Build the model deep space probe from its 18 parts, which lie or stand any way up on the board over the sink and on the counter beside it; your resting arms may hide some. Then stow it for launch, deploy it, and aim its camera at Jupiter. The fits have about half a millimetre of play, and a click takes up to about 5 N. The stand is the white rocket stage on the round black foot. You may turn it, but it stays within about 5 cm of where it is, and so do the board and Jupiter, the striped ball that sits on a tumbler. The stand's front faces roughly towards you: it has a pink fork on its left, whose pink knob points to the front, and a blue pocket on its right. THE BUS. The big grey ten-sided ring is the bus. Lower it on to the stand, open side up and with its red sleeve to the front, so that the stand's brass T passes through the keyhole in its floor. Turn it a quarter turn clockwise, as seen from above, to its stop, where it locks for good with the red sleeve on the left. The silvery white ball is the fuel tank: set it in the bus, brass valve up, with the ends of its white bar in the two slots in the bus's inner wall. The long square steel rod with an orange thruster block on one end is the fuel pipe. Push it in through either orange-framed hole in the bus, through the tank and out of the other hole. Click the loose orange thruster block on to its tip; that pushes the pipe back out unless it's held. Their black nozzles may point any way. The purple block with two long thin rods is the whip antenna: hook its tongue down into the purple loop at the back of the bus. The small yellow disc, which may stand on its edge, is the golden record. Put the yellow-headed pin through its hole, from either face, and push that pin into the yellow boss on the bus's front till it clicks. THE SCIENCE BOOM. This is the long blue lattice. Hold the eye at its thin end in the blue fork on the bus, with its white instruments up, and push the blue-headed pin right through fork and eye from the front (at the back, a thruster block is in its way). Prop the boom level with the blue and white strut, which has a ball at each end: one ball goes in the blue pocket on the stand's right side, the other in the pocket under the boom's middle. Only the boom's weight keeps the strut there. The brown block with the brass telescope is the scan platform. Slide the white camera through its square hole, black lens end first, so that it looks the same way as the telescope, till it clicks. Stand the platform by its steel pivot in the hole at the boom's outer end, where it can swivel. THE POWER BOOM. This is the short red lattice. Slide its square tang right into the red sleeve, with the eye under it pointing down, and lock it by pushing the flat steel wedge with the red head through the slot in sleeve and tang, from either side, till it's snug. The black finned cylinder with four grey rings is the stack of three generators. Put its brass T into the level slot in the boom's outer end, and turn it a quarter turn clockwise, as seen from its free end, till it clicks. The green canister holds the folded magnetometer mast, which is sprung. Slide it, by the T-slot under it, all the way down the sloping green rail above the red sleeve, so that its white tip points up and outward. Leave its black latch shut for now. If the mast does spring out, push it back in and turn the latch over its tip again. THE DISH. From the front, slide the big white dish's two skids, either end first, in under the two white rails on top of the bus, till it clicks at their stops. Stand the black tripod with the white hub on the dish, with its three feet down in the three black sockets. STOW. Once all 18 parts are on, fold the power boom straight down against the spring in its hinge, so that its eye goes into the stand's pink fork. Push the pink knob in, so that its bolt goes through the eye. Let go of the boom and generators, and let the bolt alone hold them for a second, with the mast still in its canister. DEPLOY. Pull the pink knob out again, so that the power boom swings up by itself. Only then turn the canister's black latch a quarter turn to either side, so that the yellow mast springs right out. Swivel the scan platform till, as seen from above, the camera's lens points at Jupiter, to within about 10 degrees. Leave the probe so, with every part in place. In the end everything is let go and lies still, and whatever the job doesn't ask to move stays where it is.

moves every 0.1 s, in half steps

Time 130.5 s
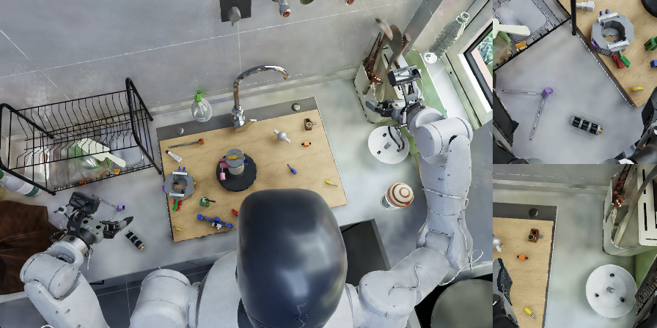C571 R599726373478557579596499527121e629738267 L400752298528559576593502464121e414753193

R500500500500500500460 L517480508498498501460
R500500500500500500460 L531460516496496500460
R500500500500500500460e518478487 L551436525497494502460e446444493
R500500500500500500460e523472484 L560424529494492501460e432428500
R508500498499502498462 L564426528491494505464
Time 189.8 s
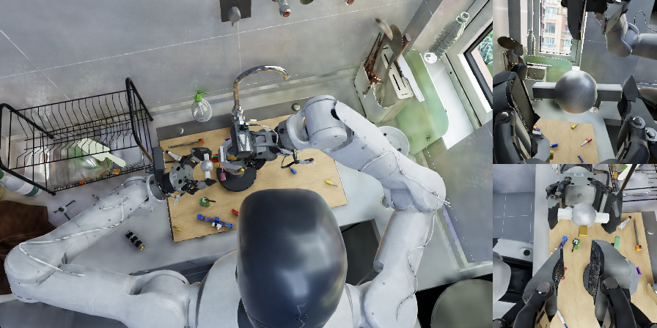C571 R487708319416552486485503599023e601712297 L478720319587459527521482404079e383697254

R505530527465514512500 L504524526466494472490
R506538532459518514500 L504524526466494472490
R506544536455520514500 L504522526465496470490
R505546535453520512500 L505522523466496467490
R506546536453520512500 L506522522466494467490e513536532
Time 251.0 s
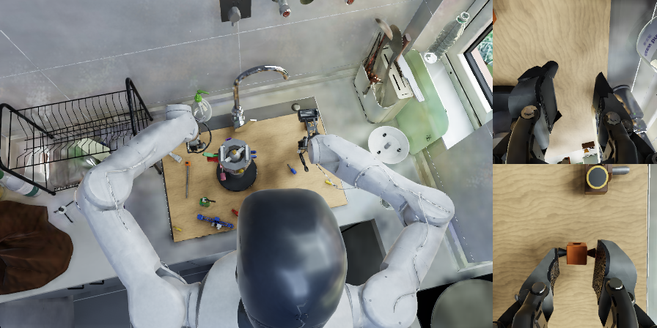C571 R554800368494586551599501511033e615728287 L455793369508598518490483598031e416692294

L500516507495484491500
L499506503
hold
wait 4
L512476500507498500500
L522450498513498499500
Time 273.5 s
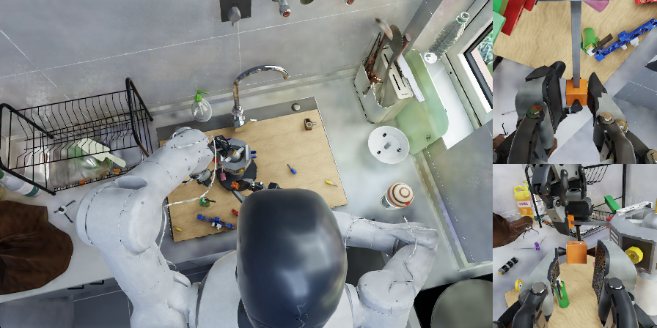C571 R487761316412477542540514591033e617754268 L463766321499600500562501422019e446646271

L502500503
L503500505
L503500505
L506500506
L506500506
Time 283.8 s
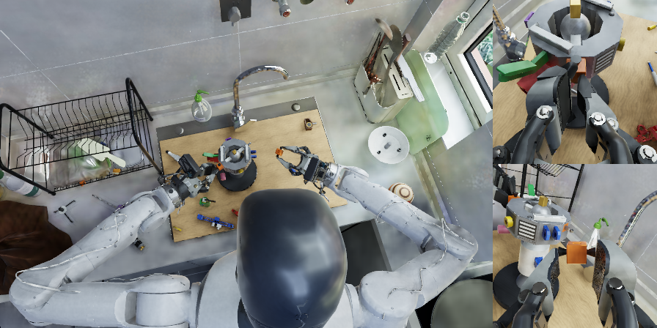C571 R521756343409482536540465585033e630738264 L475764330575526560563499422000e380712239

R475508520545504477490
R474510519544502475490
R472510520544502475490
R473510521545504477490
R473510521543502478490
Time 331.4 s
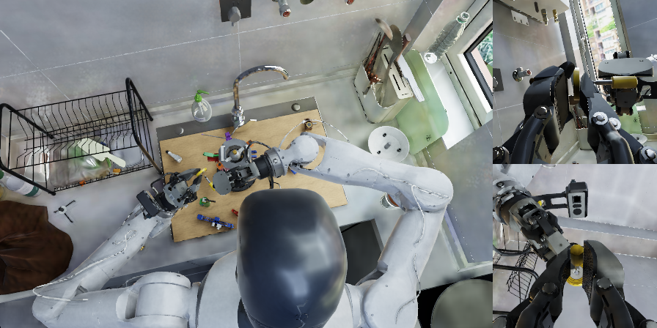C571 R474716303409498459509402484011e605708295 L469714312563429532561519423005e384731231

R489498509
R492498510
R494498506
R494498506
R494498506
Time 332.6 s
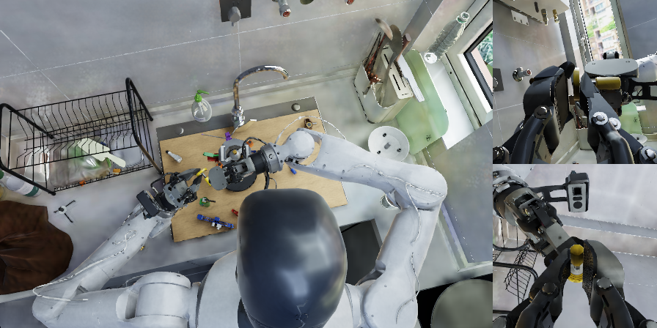C571 R472716306409498459509402483011e602708297 L469714312563429532561519423005e384731231

R492496510
R496496505
hold
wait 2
L500500500500500500514
L500500500500500500509
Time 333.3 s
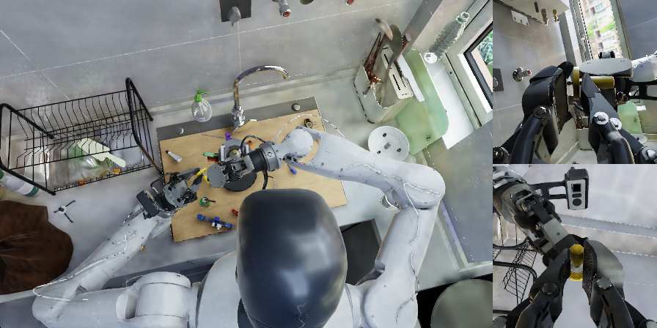C571 R471715307409498460509402483011e601708297 L469714312563429532561519423007e384731231

L500500500500500500505
hold
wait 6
L490510495
L479522489
L468534487
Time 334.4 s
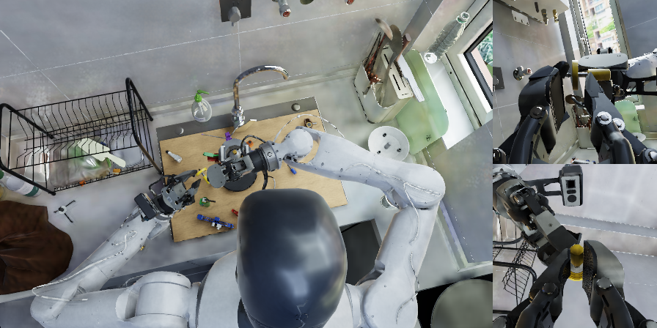C571 R471715307409498460510402483011e601708297 L466717310563429532561519423013e383730230

L464540484
L479526492
L493510500
hold
hold
R512524504502504492490 L510522496489502505500
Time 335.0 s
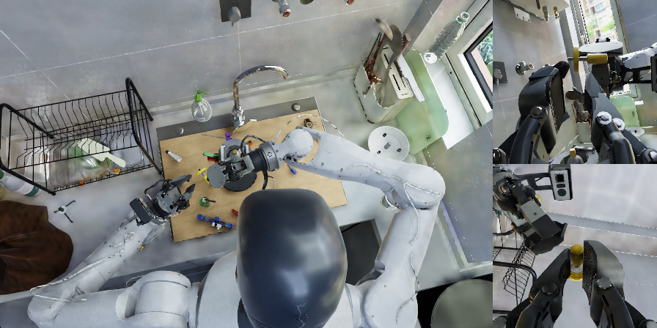C571 R471716307408499460509402483011e602708297 L463722309563430533561518422013e383728229

R523546507502508485490 L520544495480504510500
R537570515504514479490 L532568492469504514500
R545582519503518475490 L536580490464506518500
R550592521502520473490 L539590488459506518500
R552592520504520472490 L542592488459506518500e500492496
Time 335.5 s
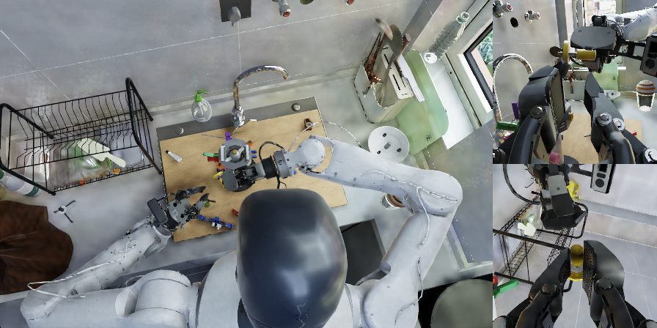C571 R481736311406520473485403480011e611706292 L471742306574453548555503417013e381723229

R552594520503520470490 L541590486459508518500
R552592520504520472490 L539584488461506517500
R551590518502518473490 L533570489469504514500
R550588516502518473490e526512481 L527556490474504511500
R542574514504516479490e521514485 L514528496487502506500
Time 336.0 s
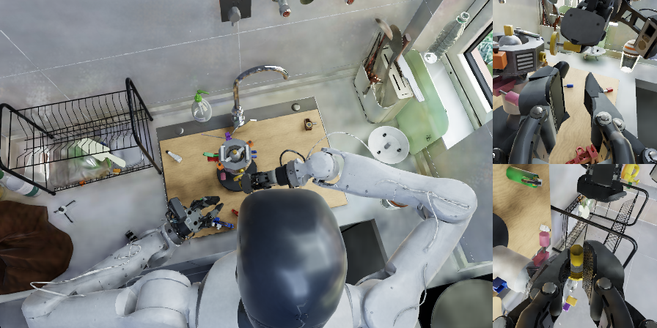C571 R493759316411544489458411481011e618706287 L479761303581479554552486416013e381723228

R533560508499512484490 L504504500
R519534505499506491490
R506510501
hold
hold
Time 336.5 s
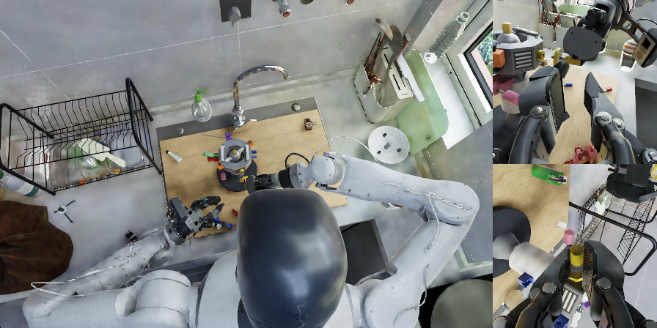C571 R497765316413549493453413483011e619707286 L479761304581479554552486416013e381723228

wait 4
R496500509
R494500513
R492498514
R492496510
R495496510
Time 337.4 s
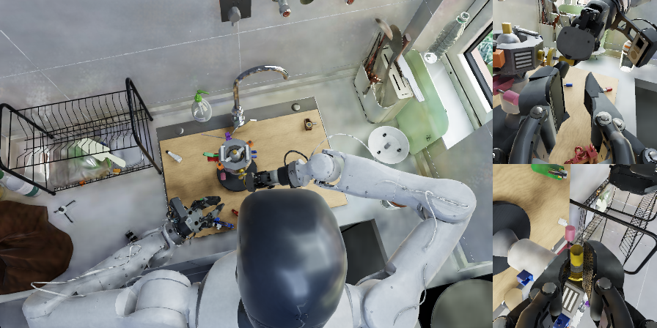C571 R496765319413549493453414483011e618707287 L479761304581479554552486416013e381723228

R495498508
R495498508
R495498508
R495498510
R497498507
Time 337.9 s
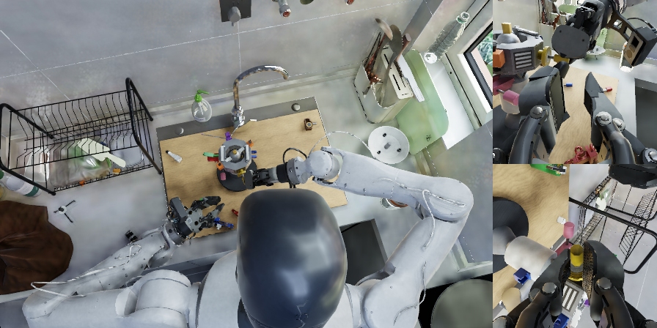C571 R495765321413549493453413483011e617707288 L479761304581479554552486416013e381723228

hold
hold
hold
R498500501502498499490
R497500502
hold
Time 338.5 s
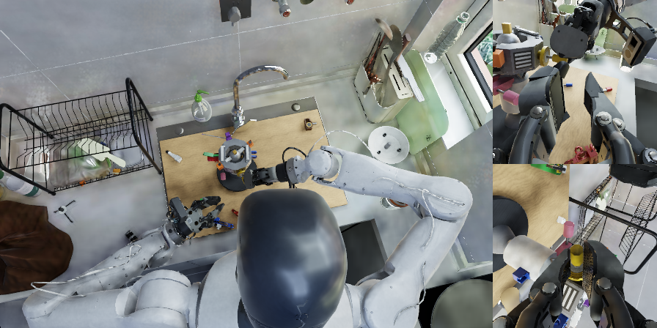C571 R494765321413549493453414482011e616707288 L479761304581479554552486416013e381723228

hold
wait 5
R500500500500500500514
R500500500500500500509
R500500500500500500506
hold
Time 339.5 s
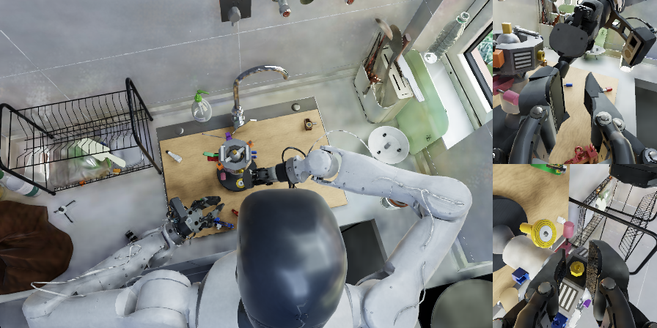C571 R494765321413549493453414482020e616707289 L479761304581479554552486416013e381723228

hold
hold
hold
hold
hold
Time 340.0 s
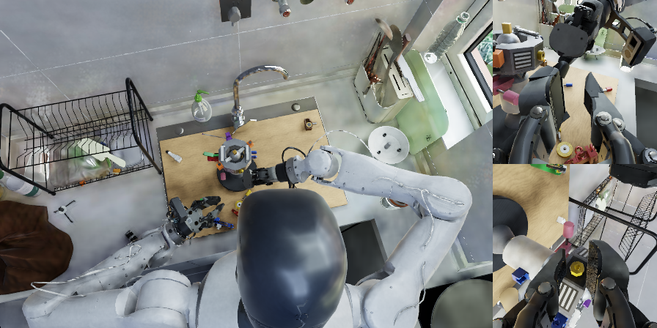C571 R494765321413549493453414482020e616707288 L479761304581479554552486416013e381723228

hold
R515492502
R530484503
R543476504
R550472505
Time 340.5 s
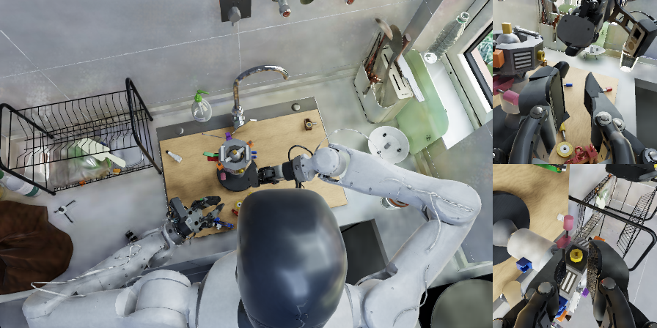C571 R500761321413549492453414481020e620706285 L479761304581479554552486416013e381723228

R531484504
R512496504
hold
hold
hold
R500504493498508508480 L480508505
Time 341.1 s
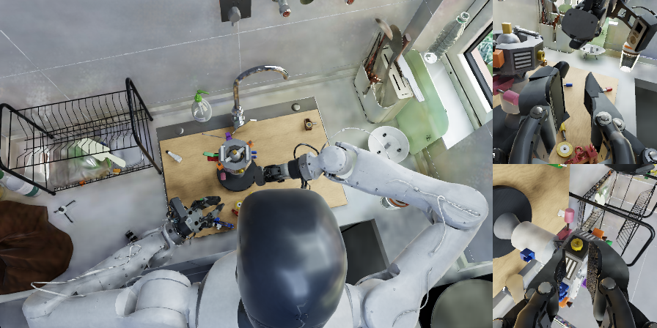C571 R503760322413548494454413482014e623706282 L479761304581479554552486416013e381723228

R502504487498516515480 L458518512502502499500
R506512480494524525491 L441524518
R507512477496530531500 L434524519502500503500
R508518471494532532500 L433522518
R506516468492532533500 L431520517
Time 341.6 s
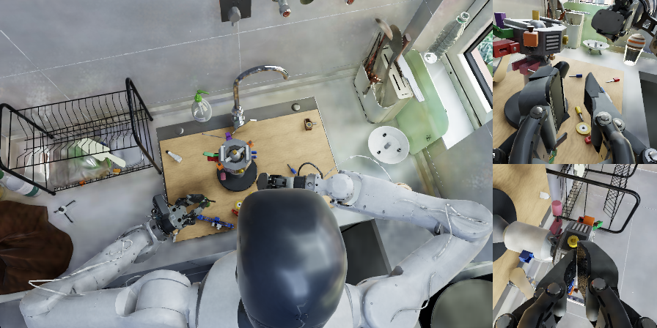C571 R504761318404525516474404492000e630715274 L464766307582478553551486415013e381721230

R507518470492532533500 L430518515
R507520470492532533500 L428516516
R503520475491526527500 L434512515498496501500
R497518476492520521500 L438510514
R479510492495514515500 L465506508
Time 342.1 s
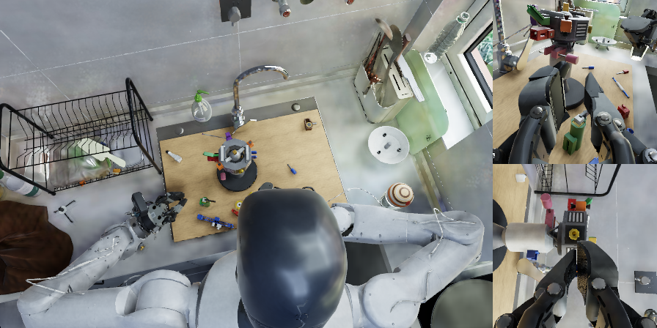C571 R505763314408502539497400499000e630725271 L449769310582479554552485416013e380719231

R462508500495510508500 L486502504
R452500511498506504500
R447500514
R467500511
R488500503
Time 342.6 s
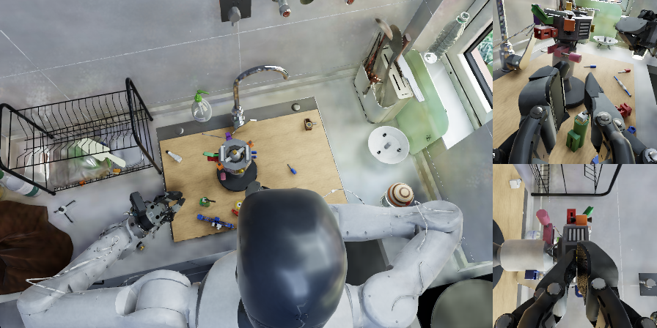C571 R496764316409500542500400500000e623730278 L448769310581479554552486416013e380719231

hold
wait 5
R498500508
R495502515
R494500513
R494498513
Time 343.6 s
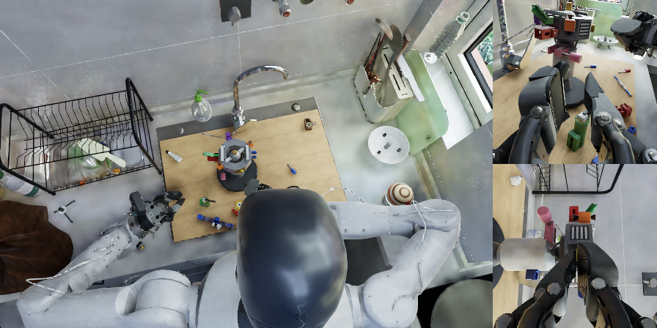C571 R495765319409501542499400501000e622730279 L448769310581479554552486416013e380719231

R494496513
R496496509
R497496507
R497498507
R498496504
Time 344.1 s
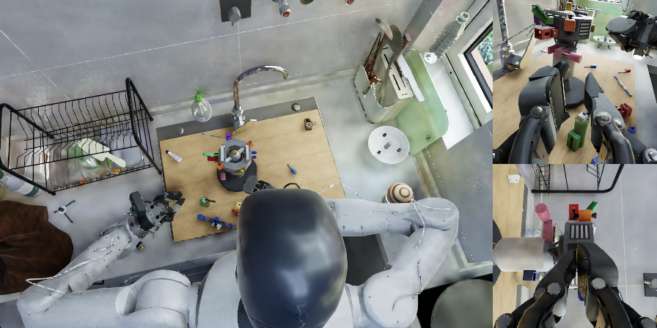C571 R494765321409501542499400501000e622730280 L448769310581479554552486416013e380719231

R498496501
hold
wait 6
R510500489502500499540
R520500478502500499540
R532504476497500499530
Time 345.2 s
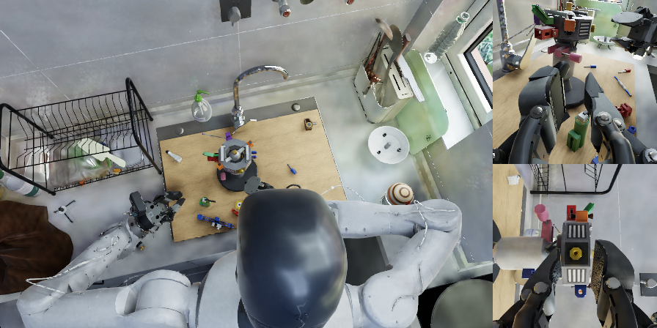C571 R496764318409501542499400500034e623729279 L448769310581479554552486416013e380719231

R537508480493498497511
R522518486488492491500
R507526496482490485500
R496534498475486482500
R496540498469482479500
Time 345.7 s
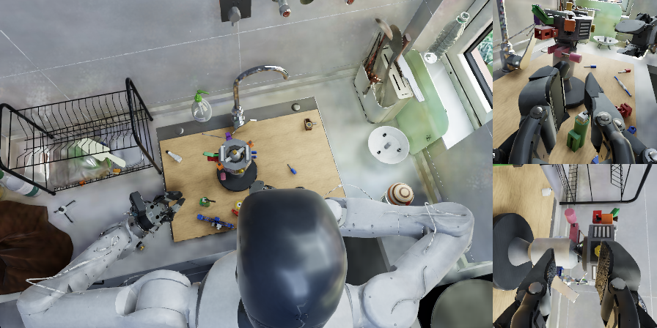C571 R499771315406518531487402518039e626725277 L448769310581479554552486416013e380719231

R494542499466478476500
R494540501466478476500
R492540502469480477500
R492540502470480478500
R493532500475482482500
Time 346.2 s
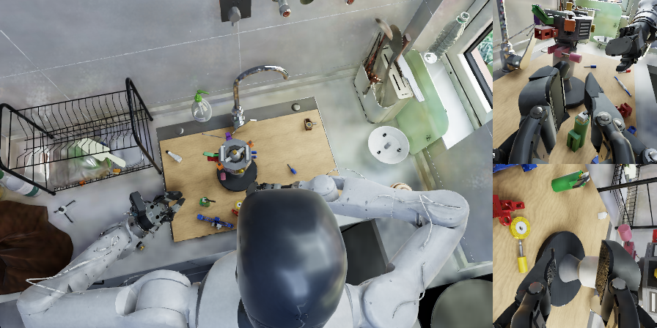C571 R497783314409542503463417542039e621720283 L448769310581479554552486416013e380719231

R494526501479486485500
R497514502489492493500
R498504504
hold
hold
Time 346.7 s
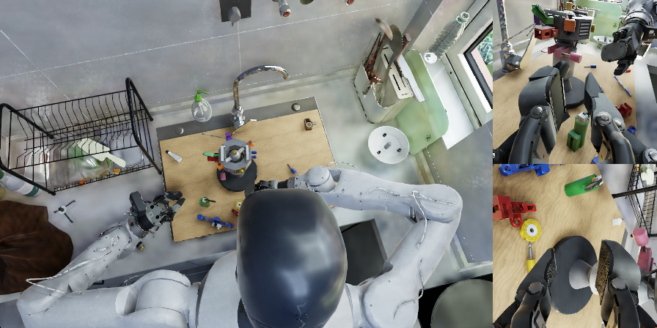C571 R497785314411546495457422546039e618719287 L448769310581479554552486416013e380719231

hold
R504508502497504488481
R509512506494508478481
R509510511489510471488
R511512514488512465500
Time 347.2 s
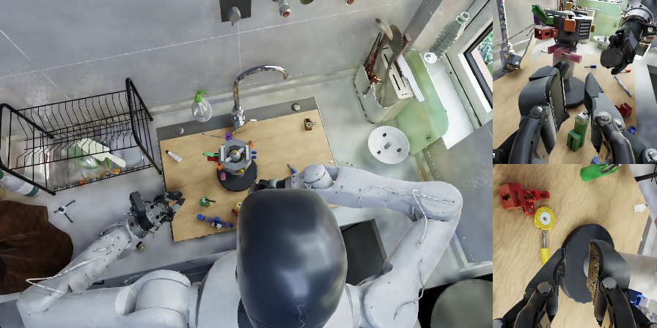C571 R500789316421561498448434554021e616716289 L448769310581479554552486416013e380719231

R512512516489514462500
R512512516488514461500
R512514516488512461500
R512514519489512460500
R512514519489512460500
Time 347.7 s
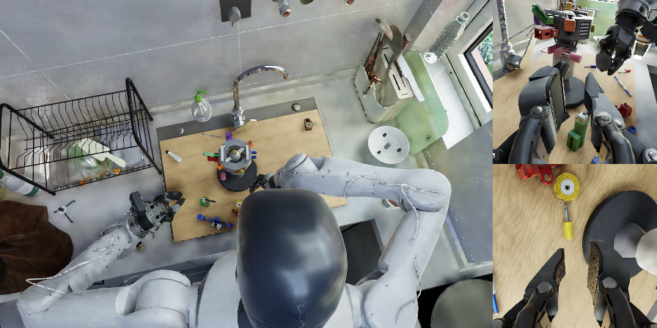C571 R504793320448585497437464569021e606709295 L448769310581479554552486416013e380719231

R511512517489512462500
R509512515490510469500
R510512513493508474500
R505508509498504485500
R502502503
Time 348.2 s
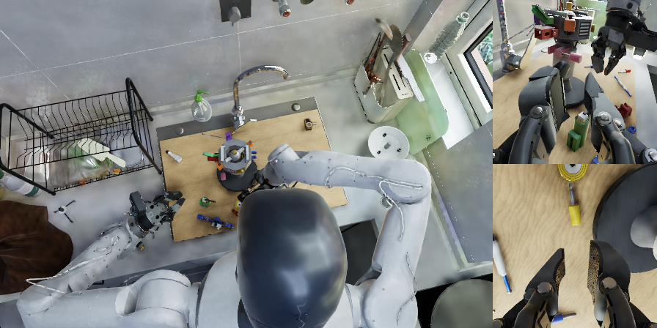C571 R506796323467594494437482576021e594704300 L448769310581479554552486416013e380719231

hold
hold
hold
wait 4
R492526498
R483550499500498500500
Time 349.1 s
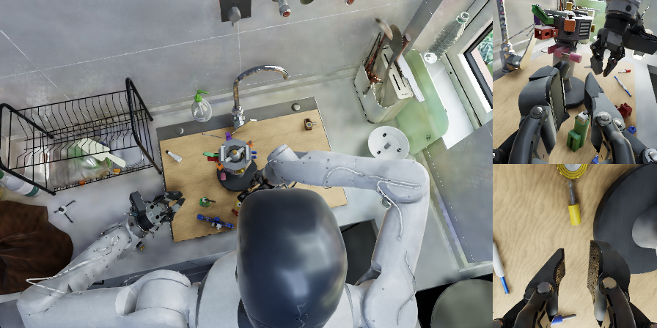C571 R506798323467594495437483576021e593705300 L448769310581479554552486416013e380719231

R480558494
R481554493
R485538495
R490526495
R493512500
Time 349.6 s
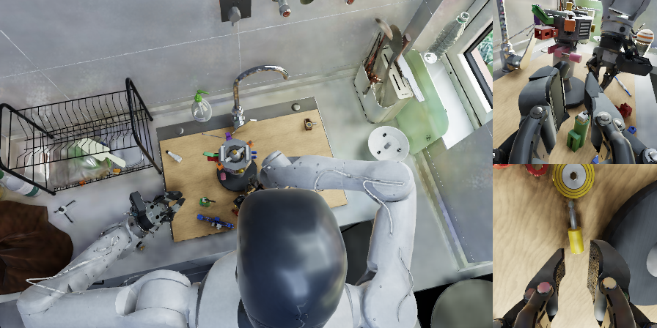C571 R503808322468594494436483575021e589711302 L448769310581479554552486416013e380719231

R497506499e489494502
Re492490502
hold
R497500499500498500478
R497500499498498501478
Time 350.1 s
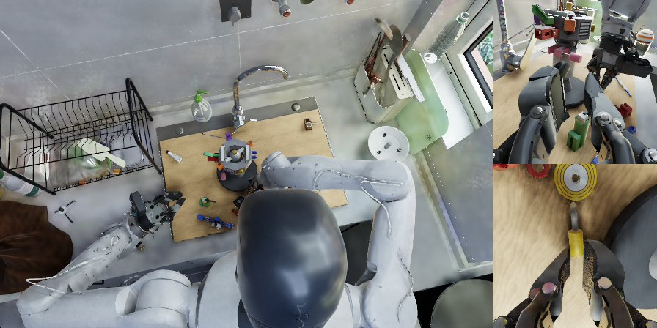C571 R503809322468594493436483575011e588710302 L448769310581479554552486416013e380719231

R498500501500500500489
R499500503500500500489
R498500501500500500489
hold
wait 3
R498486501
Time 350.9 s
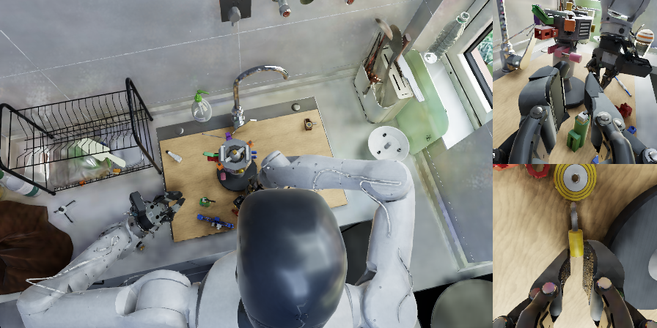C571 R503808322468594493436484575011e587710302 L448769310581479554552486416013e380719231

R498474501
R497456499
R498446501
R499464503
R499488503
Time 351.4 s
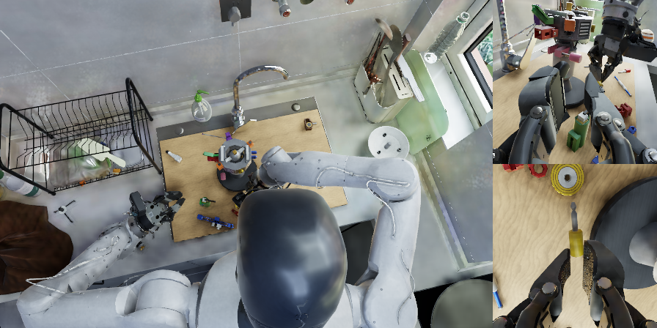C571 R502800322468594493436483575011e589705301 L448769310581479554552486416013e380719231

hold
hold
R525492494 L509498499504508507533
R550484490501502502490 L516498499511514514533
R578474489499506503490 L521494504517520524521
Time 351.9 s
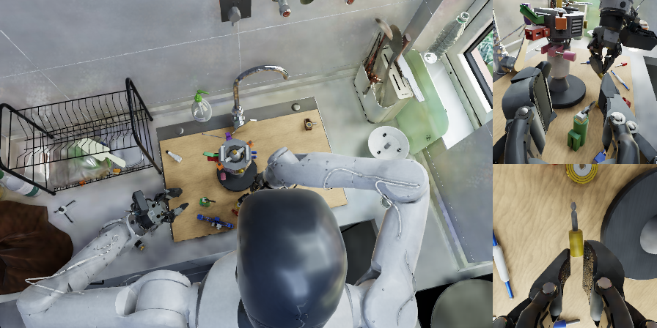C571 R507799321467594493436483575011e593703300 L449769310585482549548491413041e380719231

R592468485499506503490 L525492503520524528505
R602466486501506502490 L528488504522528529500
R604466485499506503490 L528490504523528530500
R605466484499508503490 L528488507524528532500
R605464484500508504490 L530488503524528532500
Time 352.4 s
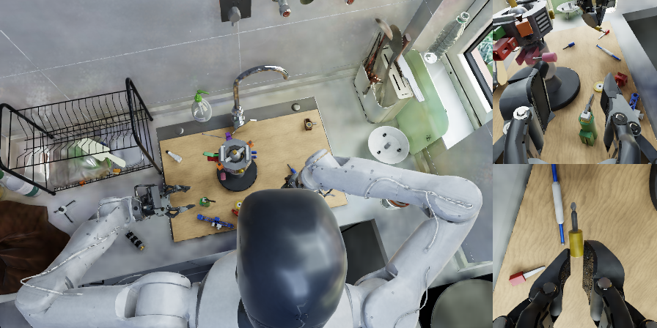C571 R534790316466594495440482578011e618698285 L456769309598504521520521404046e380719235

R601464485500508504490e581484415 L531486504525528529500
R600466487499508503490e572486411 L532488502523530530500
R590468489501506502490 L531486504525530529500
R575472492502506503490 L532484506525528529500
R547482492 L532486506525528529500e506512532
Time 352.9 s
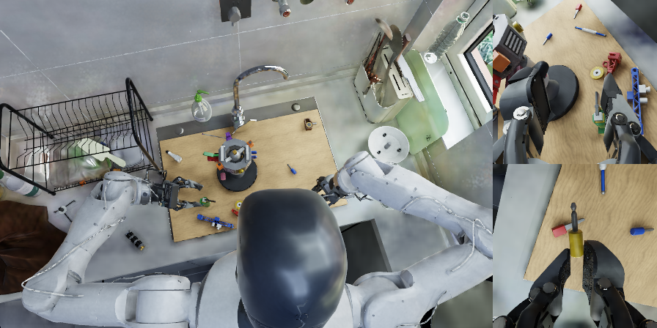C571 R556783313464593496444481580011e634698266 L463767310595530498485541410046e382723240

R526490496e511484472 L533488503525530529500e506510541
R510494496e498472492 L533496503523530530500
R506496501 L534500502525530529500
L534510502525530529500
L533518501523530530500
